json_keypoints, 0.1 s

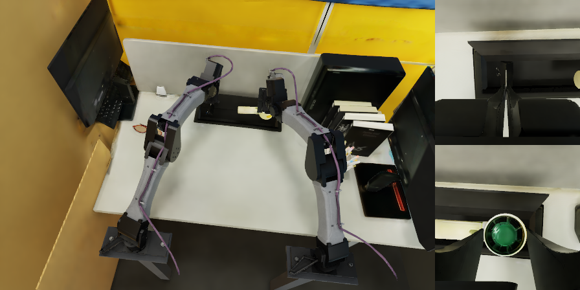R 592 -119 99, 80 3 -60, 4 -100 1, 59. L 592 130 103, 67 -3 -74, -4 -100 0, 1. Camera -189 46 957, 54 3 -84, 10 -99 3
{"right": {"points": [496.2, -122.4, 171.1, 590.0, -79.3, 98.4, 593.6, -158.1, 99.0]}, "left": {"points": [511.9, 133.3, 192.2, 591.9, 119.3, 103.2, 592.6, 140.7, 103.1]}}

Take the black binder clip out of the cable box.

{"right": {"points": [484.1, -121.1, 170.2, 580.6, -97.9, 100.2, 583.8, -135.6, 102.4]}, "left": {"points": [506.1, 135.3, 202.0, 585.5, 122.2, 112.4, 586.2, 142.2, 112.3]}}
